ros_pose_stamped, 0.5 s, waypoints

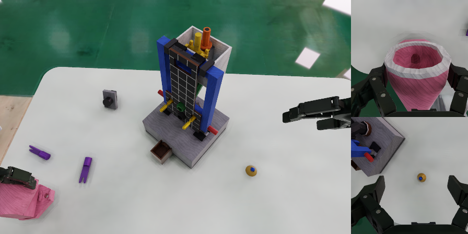R 463 -260 224, 27 36 -89, 1 -93 -37, 92. L 339 412 106, -1 1 -100, 13 -99 -1, 78. Camera 238 -3 651, 49 4 -87, 2 -100 -3
right_pose: {position: {x: 0.4630, y: -0.2603, z: 0.2235}, orientation: {x: -0.973, y: 0.022, z: -0.133, w: 0.190}}
right_gripper: {position: 0.0923}
left_pose: {position: {x: 0.3387, y: 0.4121, z: 0.1064}, orientation: {x: -0.998, y: -0.065, z: 0.003, w: 0.007}}
left_gripper: {position: 0.0782}

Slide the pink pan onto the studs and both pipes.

right_pose: {position: {x: 0.4630, y: -0.2603, z: 0.2235}, orientation: {x: -0.973, y: 0.021, z: -0.133, w: 0.190}}
right_gripper: {position: 0.0935}
left_pose: {position: {x: 0.3538, y: 0.3609, z: 0.1472}, orientation: {x: -0.992, y: 0.008, z: -0.074, w: -0.105}}
left_gripper: {position: 0.0663}
